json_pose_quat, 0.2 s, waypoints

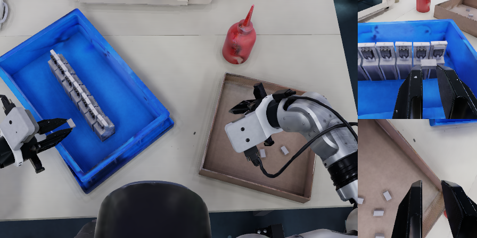R 279 -157 110, 26 49 -83, 75 45 49, 20. L 260 154 98, 51 -79 -33, -83 -55 2, 15. Camera -1 0 861, 34 -6 -94, -1 -100 6
{"right": {"position": [0.279, -0.157, 0.110], "rotation": [0.003, 0.440, 0.850, 0.288], "gripper": 0.020}, "left": {"position": [0.260, 0.154, 0.098], "rotation": [0.282, 0.722, -0.381, 0.504], "gripper": 0.015}}

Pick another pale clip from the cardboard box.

{"right": {"position": [0.281, -0.183, 0.098], "rotation": [0.013, 0.419, 0.887, 0.193]}, "left": {"position": [0.273, 0.143, 0.088], "rotation": [0.269, 0.723, -0.382, 0.508], "gripper": 0.000}}
